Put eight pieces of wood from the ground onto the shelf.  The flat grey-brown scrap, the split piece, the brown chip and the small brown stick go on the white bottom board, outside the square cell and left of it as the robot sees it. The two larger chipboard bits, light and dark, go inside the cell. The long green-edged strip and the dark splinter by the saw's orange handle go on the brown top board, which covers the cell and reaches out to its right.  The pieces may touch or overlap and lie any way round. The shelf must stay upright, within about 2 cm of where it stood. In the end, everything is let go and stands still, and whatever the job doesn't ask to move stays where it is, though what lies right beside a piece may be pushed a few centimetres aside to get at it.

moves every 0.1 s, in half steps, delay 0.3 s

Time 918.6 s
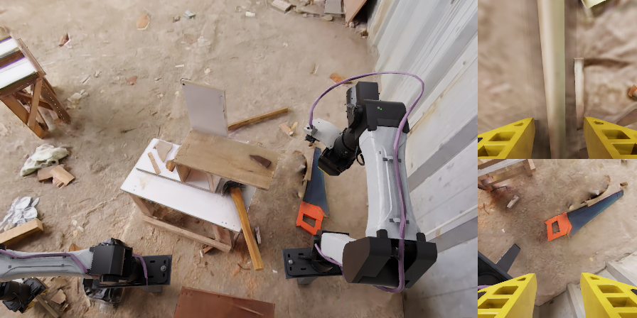C557 R557654348492597524563486577035 L319778282500600498557501582039

hold
hold
hold
L500500502500500500462
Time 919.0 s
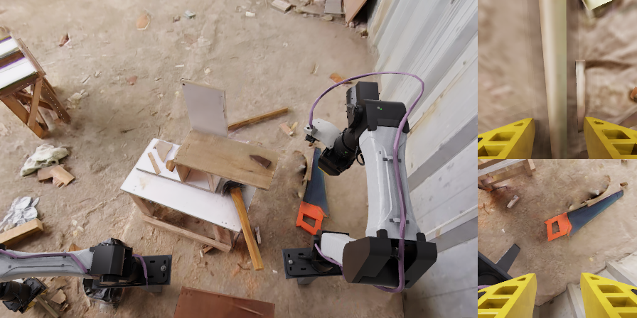C557 R557654348492597524563486577035 L319778282500600498557501582039

L500500502500500500462
L498490500502500500483
L500480500502500498490
L496460501502500498490
L494440501502500498490
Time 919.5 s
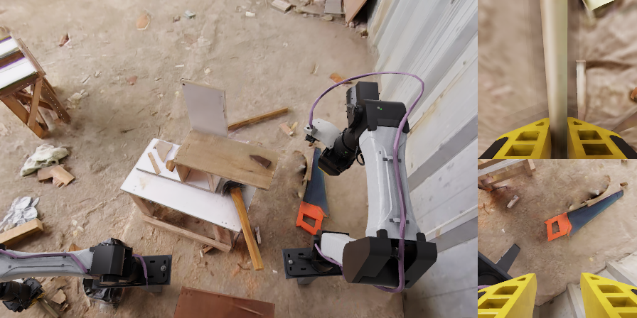C557 R557654348492597524563486577035 L319778282500600498557501582011

L494410501
L490380500
L480374500
L475386499500500508490
L486422501
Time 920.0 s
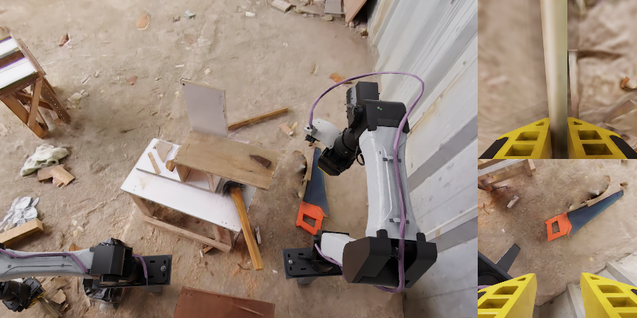C557 R557654348492597524563486577035 L321773282504600499557499582011

L502454502
L507470503
L504472501
L500472502
